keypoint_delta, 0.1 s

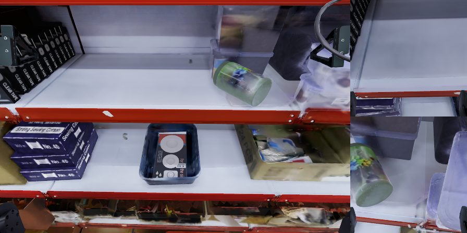R 349 130 372, -7 50 86, 99 -3 10, 98. L -344 126 354, 2 54 84, 100 1 -3, 98. Camera 332, 0 64 77, 100 0 0

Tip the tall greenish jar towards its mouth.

R477518508467500471456489519
